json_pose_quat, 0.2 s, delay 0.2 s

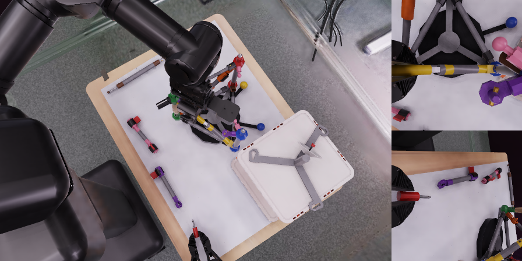R 237 -256 55, 19 79 -58, 97 -23 0, 14. L 418 53 166, 1 -3 -100, -88 -48 1, 15. Camera 270 -193 1102, 13 21 -97, 85 -53 0
{"right": {"position": [0.237, -0.256, 0.055], "rotation": [0.283, -0.698, -0.550, -0.361], "gripper": 0.014}, "left": {"position": [0.418, 0.053, 0.166], "rotation": [0.010, 0.860, -0.510, 0.011], "gripper": 0.015}}

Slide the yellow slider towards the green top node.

{"right": {"position": [0.237, -0.256, 0.054], "rotation": [0.283, -0.698, -0.551, -0.360], "gripper": 0.000}, "left": {"position": [0.417, 0.057, 0.172], "rotation": [0.008, 0.860, -0.510, 0.005], "gripper": 0.012}}
